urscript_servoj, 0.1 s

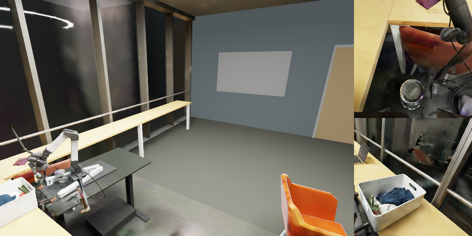R joints -20 81 42 -19 43 47, 249 -187 137, 13 -77 -62, -98 -18 1, 74. Camera 598 1672 1090, -74 -60 -30, -63 78 0
servoj([-0.3460, 1.4194, 0.7332, -0.3357, 0.7460, 0.8181])
rq_move(1)

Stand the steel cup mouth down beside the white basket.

servoj([-0.3680, 1.4500, 0.7140, -0.2661, 0.7325, 0.7917])
